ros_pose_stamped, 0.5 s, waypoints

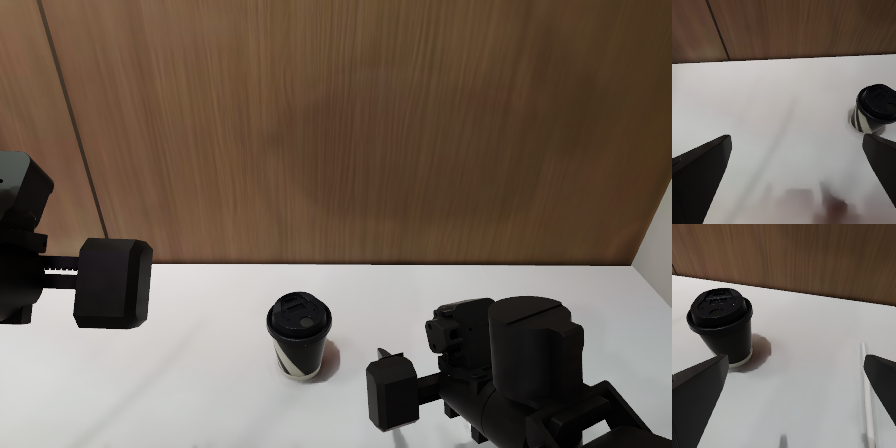R 396 -91 148, 86 31 -39, 33 -94 -4, 86. L 348 240 281, 77 -3 -64, -4 -100 0, 86. Camera 35 30 541, 84 -5 -53, -3 -100 4
right_pose: {position: {x: 0.3960, y: -0.0908, z: 0.1481}, orientation: {x: -0.825, y: -0.128, z: -0.540, w: 0.107}}
right_gripper: {position: 0.0860}
left_pose: {position: {x: 0.3484, y: 0.2402, z: 0.2811}, orientation: {x: 0.904, y: -0.018, z: 0.427, w: 0.006}}
left_gripper: {position: 0.0860}

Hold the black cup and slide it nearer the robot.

right_pose: {position: {x: 0.4243, y: 0.0118, z: 0.0593}, orientation: {x: -0.756, y: -0.208, z: -0.596, w: 0.174}}
left_pose: {position: {x: 0.3482, y: 0.2402, z: 0.2813}, orientation: {x: 0.904, y: -0.018, z: 0.427, w: 0.006}}
